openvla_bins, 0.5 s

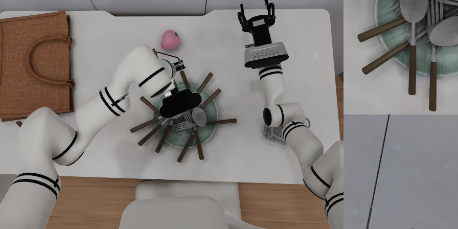R 235 -308 764, -12 -96 24, 95 -19 -27, 62. L -1 -134 799, 12 -20 97, -92 36 18, 39. Camera 889, -6 -18 -98

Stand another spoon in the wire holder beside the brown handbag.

128 128 128 128 128 128 255 140 126 128 114 130 128 165
